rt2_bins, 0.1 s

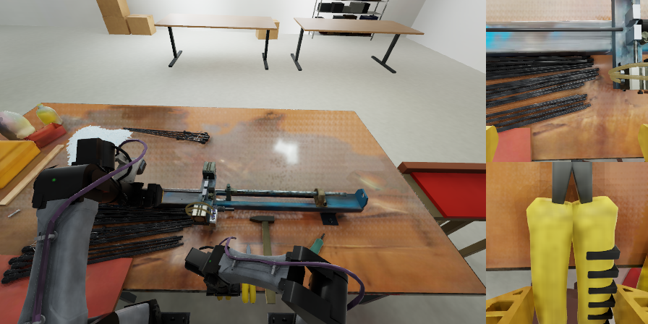R 101 18 36, -2 -2 -100, 1 -100 2, 49. L 273 265 319, 49 -2 -87, -2 -100 2, 93. Camera -48 -24 799, 70 -2 -72, 0 -100 3

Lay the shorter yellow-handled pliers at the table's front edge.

0 128 127 126 128 128 127 240 128 128 128 128 128 128 0
